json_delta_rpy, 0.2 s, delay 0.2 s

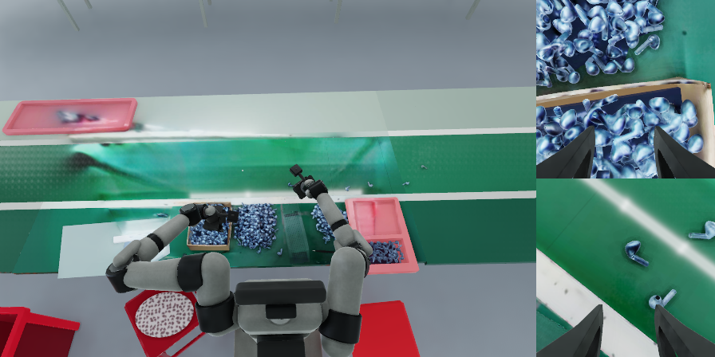R 573 -120 64, 45 32 -84, 60 -80 1, 37. L 378 219 103, -6 -26 -96, -98 18 2, 41. Camera -118 13 1260, 53 0 -85, -3 -100 -2

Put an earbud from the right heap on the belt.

{"right": {"position": {"x": -25.2, "y": -15.2, "z": -0.2}, "rotation": {"roll": -1.4, "pitch": 2.0, "yaw": 0.4}, "grip": 0.36}, "left": {"position": {"x": -7.1, "y": -10.5, "z": -1.9}, "rotation": {"roll": 1.1, "pitch": -0.5, "yaw": -4.8}, "grip": 0.33}}
